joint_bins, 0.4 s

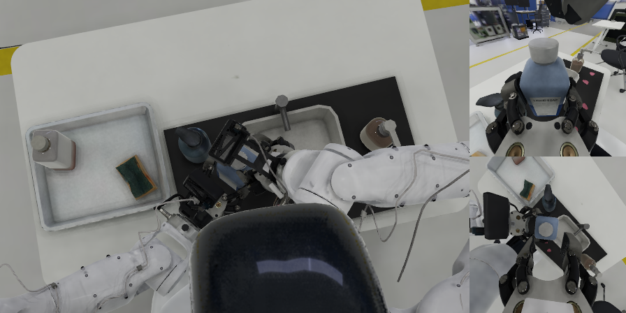R joints -12 -42 10 -138 -18 38 67, 305 -30 314, 34 42 -84, 77 -64 -1, 54. L joints 62 -45 -5 -111 54 26 20, 312 -12 216, 67 -74 -9, -74 -67 0, 72. Camera 160 20 1348, 15 -2 -99, -16 -99 0

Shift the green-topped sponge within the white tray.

128 117 123 132 122 138 129 114 148 150 126 121 122 142 154 68
